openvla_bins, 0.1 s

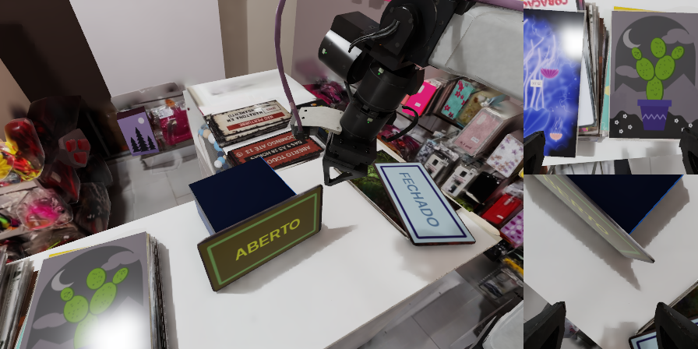R 125 -13 452, -19 61 77, 29 -71 64, 57. L -383 141 224, -16 35 92, 93 -27 26, 90. Camera 568, 0 -72 -69

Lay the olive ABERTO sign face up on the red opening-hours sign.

119 131 130 127 120 115 160 128 128 128 128 128 128 255
